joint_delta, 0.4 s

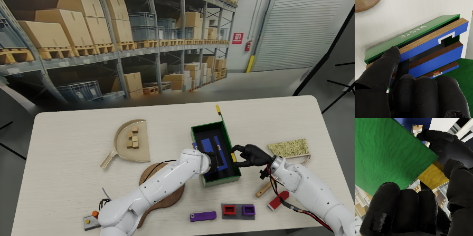R joints -32 -21 1 -85 17 -42 -10, 470 -197 257, -14 98 -13, -99 -14 0, 38, tips 8 -111 206, 13 -161 199, -3 -123 128, 10 -123 116, 29 -121 107. L joints 35 -80 -23 -77 66 -44 -45, 482 -75 161, 4 28 -96, 46 -86 -23, 12, tips 7 135 215, 0 152 199, -14 122 126, 0 125 114, 14 123 106. Camera 61 51 1369, 49 -2 -87, -7 -100 -1

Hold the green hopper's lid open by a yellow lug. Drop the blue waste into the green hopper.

R477499530501500501511462t500500500 L466421575633549516571488t500500500
